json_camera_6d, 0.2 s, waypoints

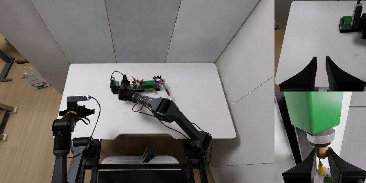R -77 -48 1080, 1 -28 96, -4 -96 -28, 22. L -288 82 803, -4 -22 97, 100 -5 3, 17. Camera 1012, 0 -46 -89
{"right": {"position": [-0.077, -0.048, 1.080], "rotation": [-0.999, 0.040, 0.022, -0.045, -0.960, -0.277], "gripper": 0.022}, "left": {"position": [-0.288, 0.082, 0.803], "rotation": [-0.037, -0.975, -0.220, 0.998, -0.046, 0.034], "gripper": 0.017}}

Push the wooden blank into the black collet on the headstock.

{"right": {"position": [-0.075, -0.048, 1.079], "rotation": [-0.999, 0.043, 0.012, -0.045, -0.960, -0.278], "gripper": 0.012}, "left": {"position": [-0.288, 0.082, 0.803], "rotation": [-0.037, -0.975, -0.219, 0.998, -0.045, 0.034], "gripper": 0.018}}
